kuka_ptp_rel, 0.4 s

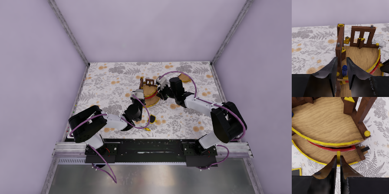R joints 28 90 49 8 -21 -13, 347 -56 112, 52 69 -51, 80 -60 0, 6. L joints -57 95 30 72 -53 7, 321 62 179, 99 -8 8, -8 -100 0, 17. Camera -121 10 858, 51 2 -86, 1 -100 -2

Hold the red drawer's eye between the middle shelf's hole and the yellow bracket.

R: PTP_REL {A1 -1.73, A2 3.10, A3 4.14, A4 -2.65, A5 -3.66, A6 -2.86}
R: GRIP(0.0)
L: GRIP(16.2)
